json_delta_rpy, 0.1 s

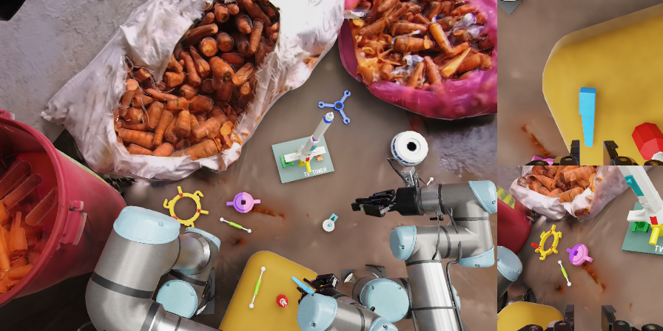R 266 -222 274, 2 75 -66, 47 -59 -65, 28. L 42 -64 250, 23 33 -91, -75 66 5, 24. Camera 139 92 1265, 24 0 -97, 0 -100 0

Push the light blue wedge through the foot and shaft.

{"left": {"position": {"x": 1.1, "y": 2.2, "z": -6.5}, "rotation": {"roll": -0.1, "pitch": 0.6, "yaw": -0.1}, "grip": 0.20}}
